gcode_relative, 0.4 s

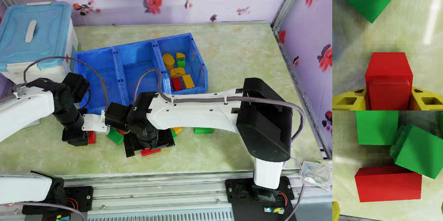R 138 25 50, 5 1 -100, 21 -98 1, 90. L 189 243 43, -1 1 -100, -100 -7 1, 31. Camera -106 -15 707, 50 -2 -87, -5 -100 0

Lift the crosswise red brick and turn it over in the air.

T1 G91 G1 X0.9 Y-1.0 Z-11.7 A0.0 B0.0 C0.0 S89.8
T2 G91 G1 X0.0 Y0.0 Z0.0 A0.0 B0.0 C0.0 S0.0
